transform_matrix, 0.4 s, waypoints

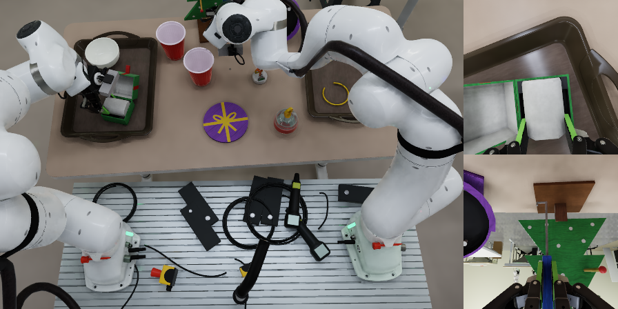R 666 7 170, 79 6 -61, -8 100 0, 14. L 406 399 52, -7 -23 -97, -96 28 0, 51. Camera -223 25 1105, 38 -1 -93, -6 -100 -1
right matrix: -0.604 -0.076 0.793 0.666 -0.046 0.997 0.060 0.007 -0.796 0.000 -0.606 0.170; gripper: 0.014
left matrix: -0.275 -0.959 -0.069 0.406 -0.931 0.283 -0.229 0.399 0.239 0.002 -0.971 0.052; gripper: 0.051

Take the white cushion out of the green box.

right matrix: -0.604 -0.078 0.793 0.680 -0.047 0.997 0.062 0.007 -0.796 0.000 -0.606 0.171; gripper: 0.000
left matrix: -0.274 -0.959 -0.070 0.405 -0.931 0.283 -0.229 0.398 0.239 0.002 -0.971 0.052; gripper: 0.010
